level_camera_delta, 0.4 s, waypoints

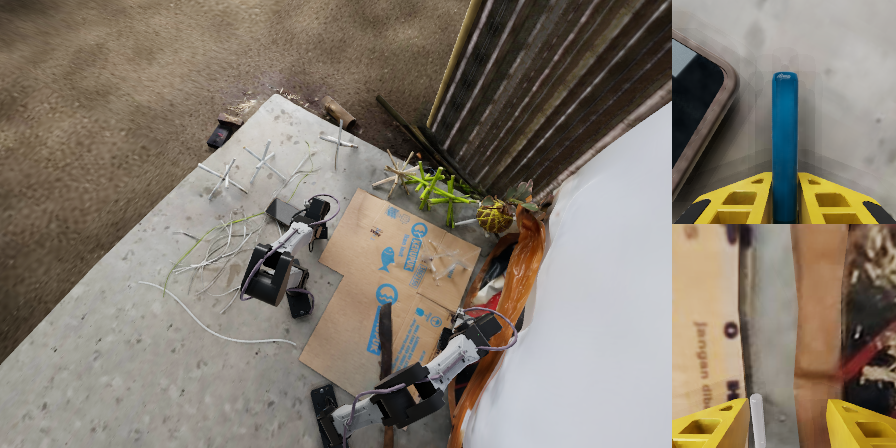R 367 1110 62, 12 99 -2, 90 -12 -42, 38. L -80 1122 466, -1 93 37, 100 0 1, 11. Camera 1137, 0 92 40, 100 0 0

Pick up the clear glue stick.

R489512491497499504499 L501502499499499500489
